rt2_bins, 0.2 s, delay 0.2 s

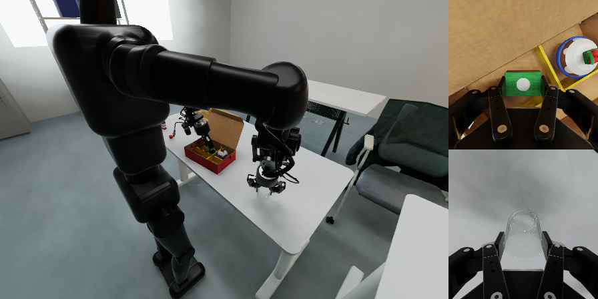R 331 -334 44, 30 17 -94, -50 87 0, 52. L 362 55 32, 23 -19 -96, -34 -94 10, 54. Camera -128 -590 602, 55 60 -58, 74 -67 1

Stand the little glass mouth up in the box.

0 128 128 128 128 127 128 224 127 128 127 128 128 128 217
